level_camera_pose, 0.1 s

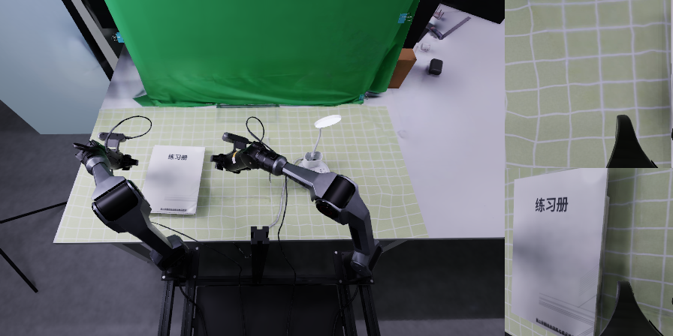R -109 846 473, -51 82 27, 85 52 4, 35. L -468 858 489, -5 93 36, 100 7 -5, 35. Camera 983, 0 88 48, 100 0 0
R473712368449582527585552504035 L383714372495593536600507495035

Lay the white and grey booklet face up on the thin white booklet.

done
